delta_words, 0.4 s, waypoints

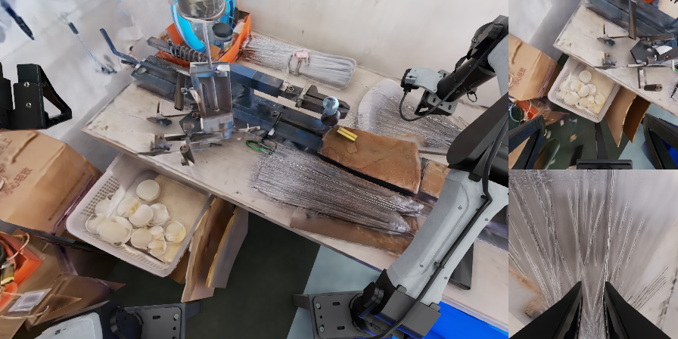R 472 487 440, 2 97 25, 47 -23 85, 22. L -288 246 199, -4 88 47, 100 -1 10, 98. Camera 508, 3 89 45, 100 -3 0

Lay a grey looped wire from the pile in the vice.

R left 92 up 45 near 119 tipnear 8 ccw 4 open 1 L right 0
